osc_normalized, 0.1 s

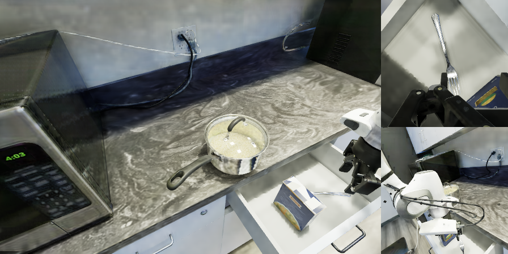R 397 -35 -33, 1 0 -100, -68 73 -1, 69. Camera 323 458 466, 69 -29 -67, -45 -89 -8

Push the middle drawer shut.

[-0.089, 0.056, 0.021, -0.002, 0.008, -0.165, -0.55]
